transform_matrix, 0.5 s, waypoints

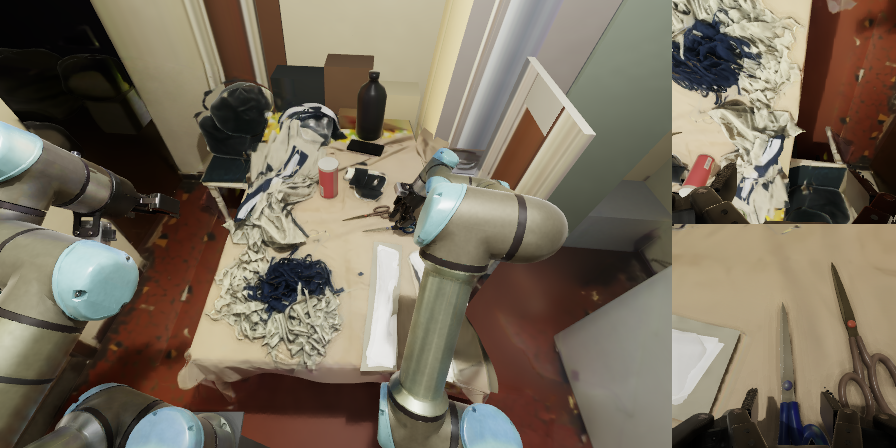R 685 -242 48, -4 40 -91, 100 9 0, 54. L 377 357 444, 50 -1 -87, 2 100 0, 88. Camera -47 -15 907, 64 -1 -77, -1 -100 0
right matrix: -0.082 0.996 -0.041 0.685 0.910 0.092 0.405 -0.242 0.407 -0.004 -0.914 0.048; gripper: 0.054
left matrix: -0.867 0.015 0.498 0.377 0.013 1.000 -0.008 0.357 -0.498 -0.001 -0.867 0.444; gripper: 0.088

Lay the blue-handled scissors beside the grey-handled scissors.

right matrix: -0.088 0.996 -0.024 0.659 0.971 0.091 0.220 -0.242 0.221 -0.004 -0.975 0.162; gripper: 0.087
